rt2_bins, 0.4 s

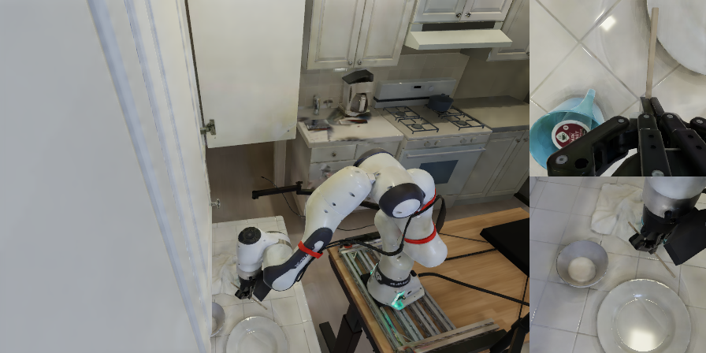R 559 -72 91, 4 -4 -100, 78 62 0, 4. Camera 656 510 1082, -21 -77 -60, -96 26 0

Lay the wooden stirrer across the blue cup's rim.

0 122 88 134 131 131 128 255
